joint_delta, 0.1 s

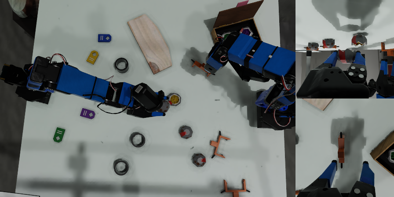R joints 34 7 19 64 -85, 103 -150 73, -1 0 -100, 89 -46 -1, 45. L joints -1 28 15 -12 93, -28 -25 56, -9 -85 -52, 99 -11 0, 37. Camera -118 1 722, 16 2 -99, 12 -99 0

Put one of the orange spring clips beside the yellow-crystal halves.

R503539470490503478 L487529419577498463
